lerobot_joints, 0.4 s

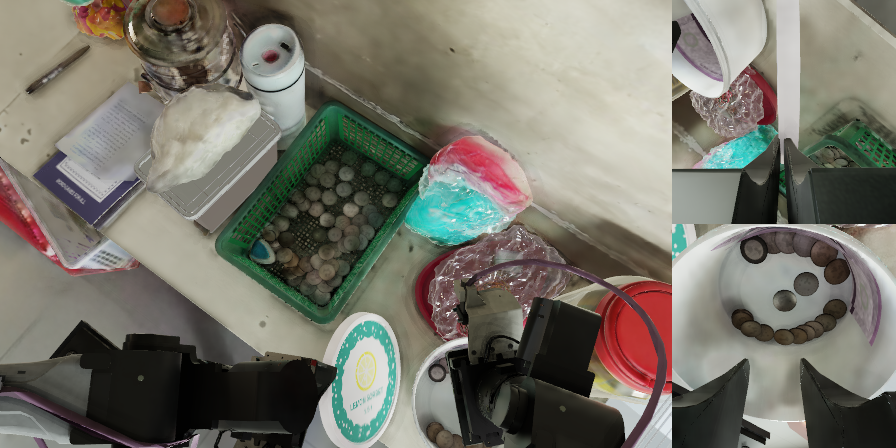R joints 15 87 63 -57 -7 -30, 250 -158 101, 11 16 -98, 71 -70 -4, 37. L joints -55 60 42 -39 5 99, 176 11 141, 24 -51 -83, -34 75 -56, 2. Camera 169 -12 795, 24 18 -95, 57 -82 -1
{"right_j1.pos": 15.1, "right_j2.pos": 87.4, "right_j3.pos": 62.7, "right_j4.pos": -57.1, "right_j5.pos": -7.5, "right_j6.pos": -29.6, "right_grip.pos": 43, "left_j1.pos": -54.7, "left_j2.pos": 59.9, "left_j3.pos": 42.3, "left_j4.pos": -38.7, "left_j5.pos": 5.3, "left_j6.pos": 98.7, "left_grip.pos": 3}

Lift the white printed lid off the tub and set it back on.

{"right_j1.pos": 15.0, "right_j2.pos": 85.2, "right_j3.pos": 73.8, "right_j4.pos": -66.2, "right_j5.pos": -7.6, "right_j6.pos": -29.3, "right_grip.pos": 43, "left_j1.pos": -54.7, "left_j2.pos": 60.4, "left_j3.pos": 42.1, "left_j4.pos": -39.4, "left_j5.pos": 5.8, "left_j6.pos": 98.5, "left_grip.pos": 0}
